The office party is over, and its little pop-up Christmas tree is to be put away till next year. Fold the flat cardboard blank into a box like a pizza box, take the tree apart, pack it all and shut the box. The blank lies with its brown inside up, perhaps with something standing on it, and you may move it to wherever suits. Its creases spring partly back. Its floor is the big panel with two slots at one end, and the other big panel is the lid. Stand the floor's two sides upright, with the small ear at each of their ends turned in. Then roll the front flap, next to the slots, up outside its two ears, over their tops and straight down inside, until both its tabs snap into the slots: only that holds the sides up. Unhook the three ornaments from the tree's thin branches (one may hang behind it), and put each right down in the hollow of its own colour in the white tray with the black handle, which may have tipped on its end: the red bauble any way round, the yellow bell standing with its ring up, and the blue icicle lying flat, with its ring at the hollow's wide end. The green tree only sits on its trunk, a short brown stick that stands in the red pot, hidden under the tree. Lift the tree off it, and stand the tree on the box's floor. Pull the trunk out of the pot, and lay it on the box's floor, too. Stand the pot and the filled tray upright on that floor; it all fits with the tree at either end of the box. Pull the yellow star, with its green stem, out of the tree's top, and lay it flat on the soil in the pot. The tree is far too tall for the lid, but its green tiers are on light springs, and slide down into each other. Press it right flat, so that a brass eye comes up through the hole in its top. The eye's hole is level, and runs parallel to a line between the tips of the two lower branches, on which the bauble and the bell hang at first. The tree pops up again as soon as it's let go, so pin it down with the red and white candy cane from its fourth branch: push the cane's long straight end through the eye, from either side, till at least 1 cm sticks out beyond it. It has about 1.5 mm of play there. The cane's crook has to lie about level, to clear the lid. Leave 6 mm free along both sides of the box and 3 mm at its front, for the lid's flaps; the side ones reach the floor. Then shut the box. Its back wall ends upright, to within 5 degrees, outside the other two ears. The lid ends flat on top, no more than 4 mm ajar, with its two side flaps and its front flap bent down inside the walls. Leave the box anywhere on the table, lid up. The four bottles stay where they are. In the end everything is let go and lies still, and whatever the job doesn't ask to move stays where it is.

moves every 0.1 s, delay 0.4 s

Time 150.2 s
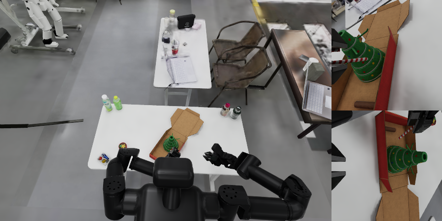C556 R567806362443571542560500580015e638717278 L513805368503575566452559435026e439764331

L484506497495487485490
L483505497495487485490
L484502498496487485490e489512476
L484502498496488484490e489516466
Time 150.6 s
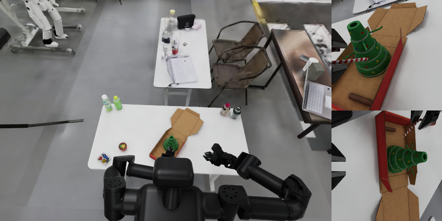C556 R567806362443571542560500580015e638717278 L507806368506577563478563425026e434771322

L484505497494488484490
L483504497494488484490
L484503499496488484490e494514459
L484505498495488484490e498516451
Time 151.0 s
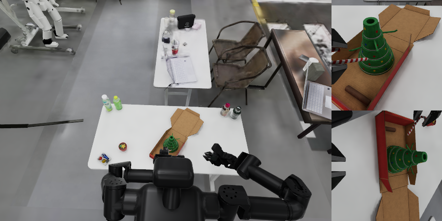C556 R567806362443571542560500580015e638717278 L501807368513579560506559420026e430776313

R487495506501500502506 L486508498495489486490
R475491513502500503506 L489507500496490488490
R468488516503500503505 L491507501496491489490
R468487516503500503507 L494507502497491489490e520509463
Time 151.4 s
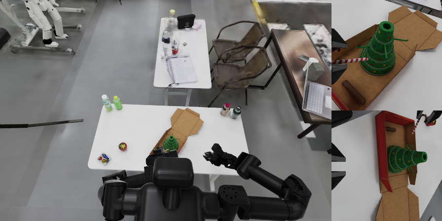C556 R567806362443571542560500580015e638717280 L495808368522580556530549418026e427781299

R467487515503499504506 L496509503497491489490e524509464
R468488516503499504500 L497512501496491489490
R469488516502500503507 L497511504496491490490
R469488517502500503507 L500510504496491490490
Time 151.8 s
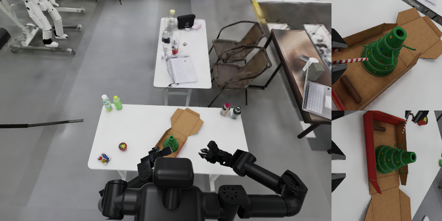C556 R557802367441567545561500579023e637720285 L492810370528578555547539421026e430785285

R469488516503500503505 L501509504497492490490
R469489516503500503507 L502509504497492489490
R468488516503500504506 L501510504496491489490
R469488517503500504500 L501510504496491490490e509500496
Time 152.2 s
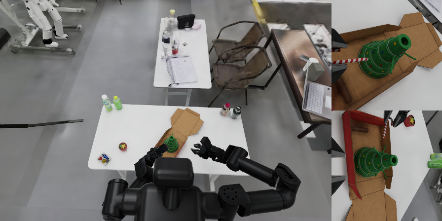C556 R544798374438563547561501579032e635723294 L492815371534577554561526425026e438787274

R469491517503500503507 L502509505497491490490e505500498
R469493518503500503506e484518521 L499508506497492491490
R471495517502500503500e484518518 L500508505497493491490
R482499510 L500506502498495494490
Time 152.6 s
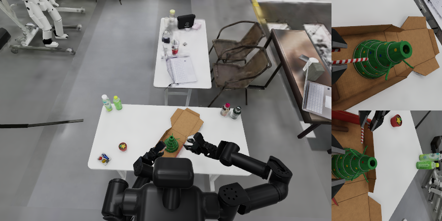C556 R532794380435558550561500579038e631728303 L495818372540574554572511432026e445787270

R486503508501500502506 L499503500499497498490e491500502
R487505509501500502506 Le484500506
R487506508 L497499502
R490505507501500501500
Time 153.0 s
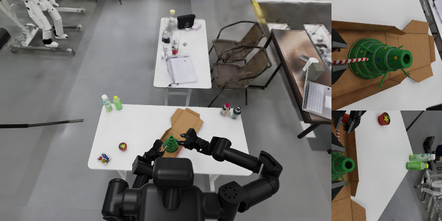C556 R521791387433554552561500579044e625733311 L495821374543571556579500438026e448787269

R492504506
R493505504 Le486500506
R494504504500500501500 Le484500507
R494504504 L496499502
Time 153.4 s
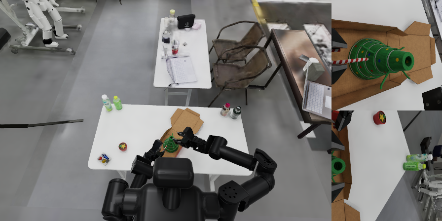C556 R517793390432551552561500579049e622735314 L495821374543571556579500439026e445787270

R494504503
R494503503501500501500
R497502502 Le489499505
R500503500 Le490499504
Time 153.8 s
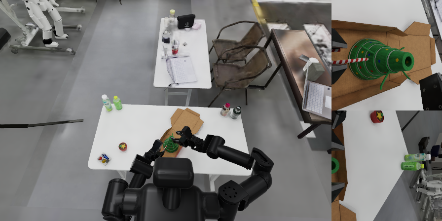C556 R514794392432551553561500579049e620737316 L495821374542571556579501439026e442787271

R500501500 L497500501
hold
hold
hold
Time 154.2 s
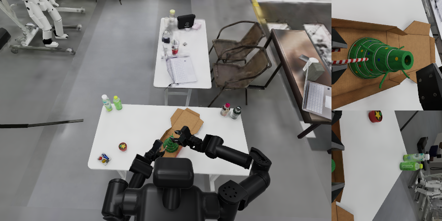C556 R513794393431550553561500579049e619738317 L495821374543571556579500439026e441787271

hold
hold
hold
hold
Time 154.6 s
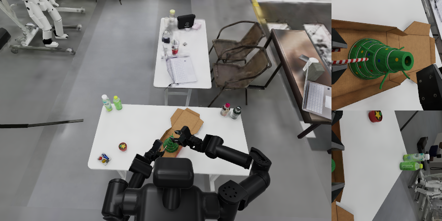C556 R513795393431549553561500579049e619738317 L495821374543571556579500439026e440787272

R500505499500500500487
R501509498500500500487
R501511498499500500478
R501511498499500500485
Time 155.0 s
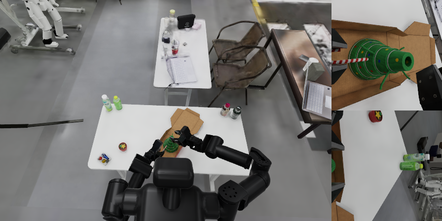C556 R513795393431550553561500579049e619739317 L495821374543571556579500439026e440787272

R500510498500500500477 Le490499504
R500511498500500500484 Le488499505
R500511499500500500491 L498500501
R500511499
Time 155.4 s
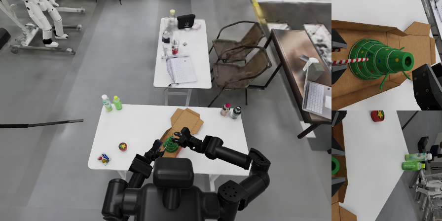C556 R513798393432550553561500579026e618740317 L495821374543571556579500439026e440787272

R500513499 L503500498
R500516499 L502500499
R500523499 Le490499505
R500528499 Le489498505
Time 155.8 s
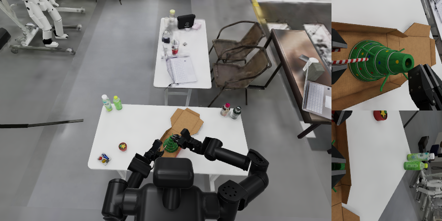C556 R513803393432550554562500579011e617742317 L494821375542571556579501439026e437787273

R501531498 L497500501
R501532498
R501532498
R501530498
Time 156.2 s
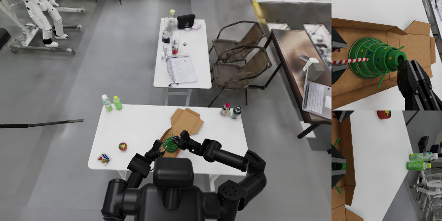C556 R513810393431549554562500579011e615746317 L495821374543571556579500439026e436786274

R501520498e494513495
R501516498e495511495 L502505503498500501490e495499511
R500515499 L504509506497500503490e497500518
R500511499 L501506507498500503490
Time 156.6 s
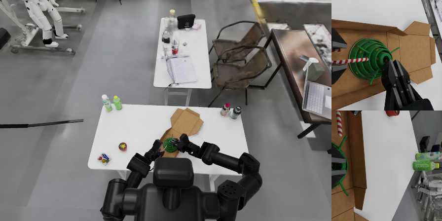C556 R513822393431549554562500579011e611751316 L495821374543571556579500439026e435786275

R500508499 L504506505498501501490
R500508499 L504508505498500501490
R501508498 L505507504498500501490
R501506498 L503504503
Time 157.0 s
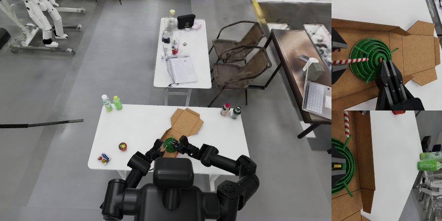C556 R513827393432550554562500579011e609754316 L496824376541574554579500439026e435786278

R501504498 L503504503499500501490e496499511
R501503498 L503505503498500501490e496498513
R501502499 L500505505498500502490
R500502499 L502506505498500502490
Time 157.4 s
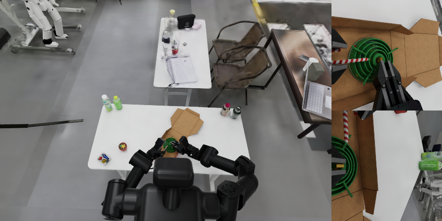C556 R513829393432549554562500579011e608755316 L497826377540576552579500439026e436786282

R500502499 L503504503
R500502499 L502501501
R500502499
R500501499
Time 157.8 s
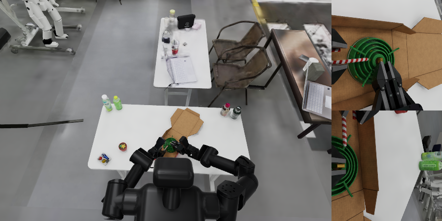C556 R513829393431549554562500579011e608756316 L498828378538578550579500439026e435786285

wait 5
L502501502500503501490
L503501503500505501490
L502500505501506502490
L502501505501506502490
L503501506501503501490
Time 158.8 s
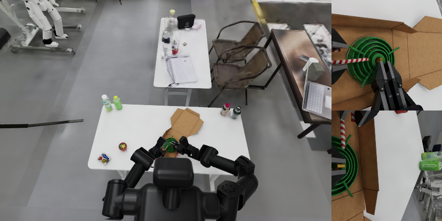C556 R513829393431549554562500579011e608756316 L499829379538578549578500438026e435786287

L503500507
L503500505e496497509
L503500505e494497508
L500501507502500500490
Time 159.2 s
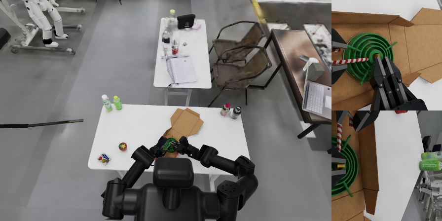C556 R513829393431549554562500579011e608756316 L500829380540579547574502433026e433785291

L501501506
L501502504
L502501505501500499490
L504500507
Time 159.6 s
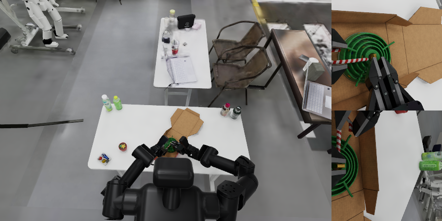C556 R513829393431549554562500579011e608756316 L502829382541578548574502433026e433784294

L504501506
L505500506501500499490e496497507
L505500506e495497507
L503501506502501500490
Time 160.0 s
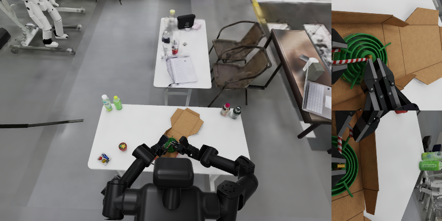C556 R513829393431549554562500579011e608756316 L502830384541577549574502433026e433784295

L504501507
L502501504
hold
hold
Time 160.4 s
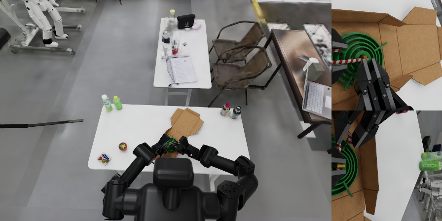C556 R513829393431549554562500579011e608756316 L505830386542576550574503433026e433783297

hold
hold
hold
hold
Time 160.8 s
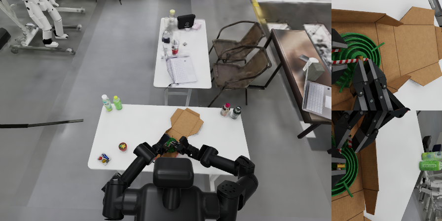C556 R513829393431549554562500579011e609755315 L505831387542576550574503433026e433783298

hold
R503498497
R505494496
R508490495
R509485496
R512481495
R516479493
R523479491499503498500 L500500499500500499514
R529480490498505497500 L500500499500500499509e493498503
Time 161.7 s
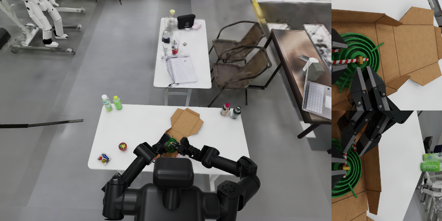C556 R516827389432550553561501579011e612753313 L505831388542575550574503433026e433783298

R527479491498504498500 L500500500500500500506e493497504
R529483491498504497500 L497500502
R531484492499504497500
R534485491498504497500
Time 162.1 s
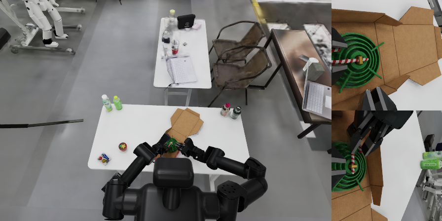C556 R524821384435554554564501577011e620747309 L506831387544575550574502433034e433783298

R521489496499503498500
R521488497500503498500 L498496499
R527487493499504498500 L497492497
R535487492498505497500 L496491497
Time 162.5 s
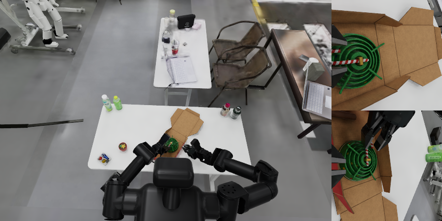C556 R537816379440559554568502573011e627739302 L505831387543575550574503433034e431782298

R521489496499503498500 L497495498
R520489496499503498495 L496492497
R527487492498504498495 L495488494e490497501
R534486491498504497500 L494486494e489496501
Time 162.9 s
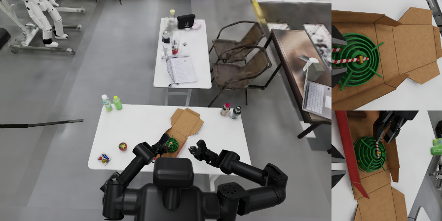C556 R548813375445563555572501570011e632732295 L504828386543575550574503433034e430782298

R521489496500503498500 L494491498
R521489496500503498496 L489488497499502501504
R527488492498504498500 L481484494498503502500
R534487492498505497500 L475479497499504503500
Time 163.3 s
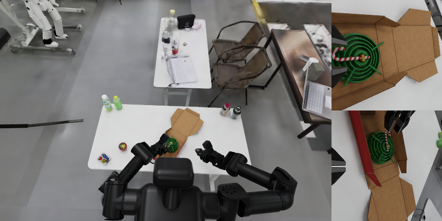C556 R558810371450567555575502566002e636725288 L503824384543575550574502433034e428782298

R520489497500502498500 L484486498500503502500
R507493501 L478493502499503503507
R500495503 L470498500497505504507
R500496503 L460497504498505505500e461473512
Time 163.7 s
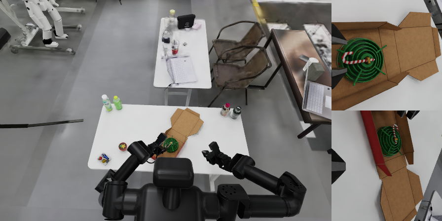C556 R569808366456571555578501562000e638720282 L497819381543578546571502429038e423779300

R499496503 L461497504498506505507e460470511
R499496503 L458499505498506506506
R500496503 L461499503497506505500
R500497502 L461499502497505505507
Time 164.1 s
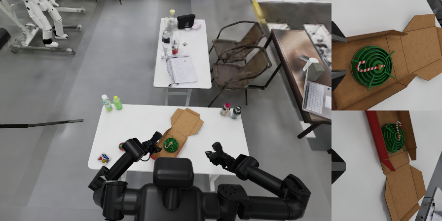C556 R571807366456571555579501562000e638717279 L487817381543581540566502425044e413773302

R500498501 L460499503498505506507
L461499503497506506505
L461499502497506505507
L460499503498505505506
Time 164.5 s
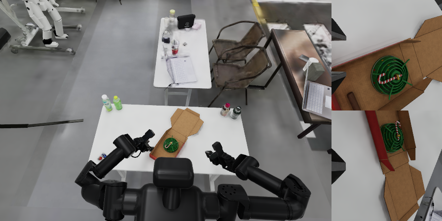C556 R571806366456571556579500562000e638717279 L471817382541585533559503419051e400762305

L460500502497505505500
L461500502497506505507
L460500503497505505507
L461501502497505505505
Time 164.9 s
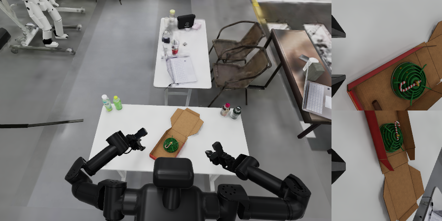C556 R571806366456570556579500562000e638717279 L456817383538589526551504414061e391751306

L462504502497505505507
L462508501497505505506
L465509501497505504500
L477506501498503503500
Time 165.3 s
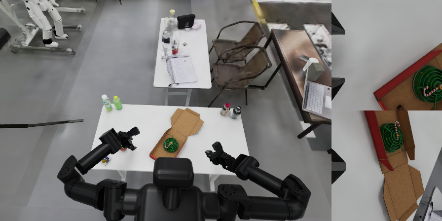C556 R571806367456570556579500562000e638717279 L441817384534592519543503410068e386743305

L482505501499502502507
L484506500499503502506
L481506500498502503500
L486505501
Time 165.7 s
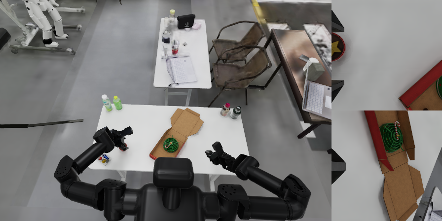C556 R571806367456570556579500562000e638717279 L428820385529595513536502407073e384739304

L489503502499501501500
L491503500
L493502501500501501500
L492502500
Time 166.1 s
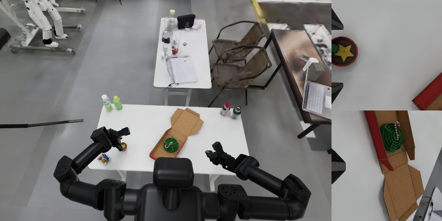C556 R571806367456570556579500562000e638717279 L423822385527596511533501405079e384739304

L492502500499501501500
L492502500
L496501501
hold
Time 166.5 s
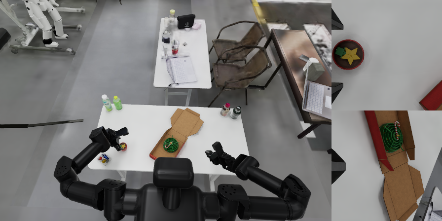C556 R571806367456570556579500562000e638717279 L420823385526596510531501405079e384739304

hold
hold
L504511501
L507520502
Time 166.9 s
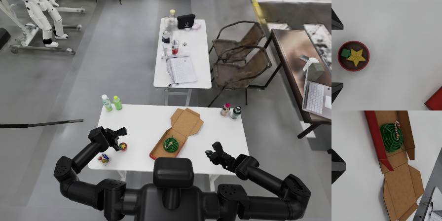C556 R571806367456570556579500562000e638717279 L417824385525596509530501405079e384739305

L508521500
L506517499
L504514500
L504513500
L503511500
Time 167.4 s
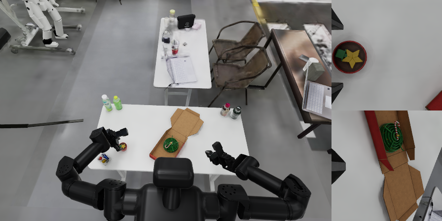C556 R571806367456570556579500562000e638717279 L419829386526596509530501405079e385741306

L502508500
L502507500
L502507500
L503508500
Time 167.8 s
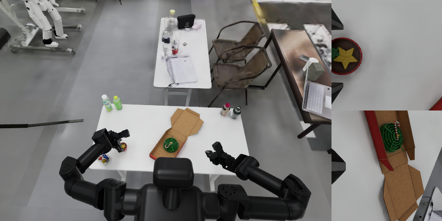C556 R571806367456570556579500562000e638717279 L421834386526596509530501405079e387744307

L503508500
L502506500500501500471
L501503499500501500471
L500501499500500500479
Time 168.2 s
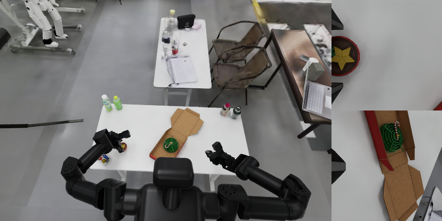C556 R571806367456570556579500562000e638717279 L421836386526596509530501405079e388745307

L500501499500500500489
L500501499500500500489
L500501500500499500489
hold
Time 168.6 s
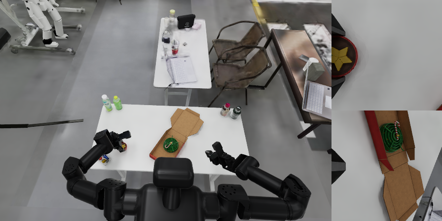C556 R571806367456570556579500562000e638717279 L422837386526596509529501404062e389746307

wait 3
L500493499
L500485499
L500471501500502500490
L501462503500503500490
L517459503501505500490
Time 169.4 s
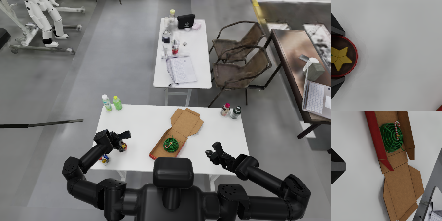C556 R571806367456570556579500562000e638717279 L422837386525596509530501405062e388745307

L534462499502506500490
L542475497502507499490
L538487497501505499490
L538493496500505499490
